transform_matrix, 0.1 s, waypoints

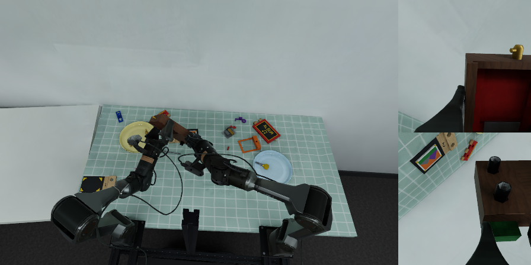R 295 52 279, 77 41 -49, 6 72 69, 39. L 328 169 309, 94 -27 22, -34 -59 73, 86. Camera -141 30 1025, 53 1 -85, 6 -100 3
right matrix: -0.633 0.058 0.772 0.295 0.564 0.717 0.409 0.052 -0.530 0.694 -0.487 0.279; gripper: 0.039
left matrix: 0.067 -0.345 0.936 0.328 0.756 -0.594 -0.273 0.169 0.651 0.727 0.221 0.309; gripper: 0.086

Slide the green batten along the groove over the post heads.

right matrix: -0.630 0.068 0.774 0.279 0.563 0.727 0.394 0.043 -0.536 0.683 -0.496 0.283
left matrix: 0.054 -0.326 0.944 0.330 0.743 -0.618 -0.256 0.172 0.667 0.715 0.209 0.306; gripper: 0.074
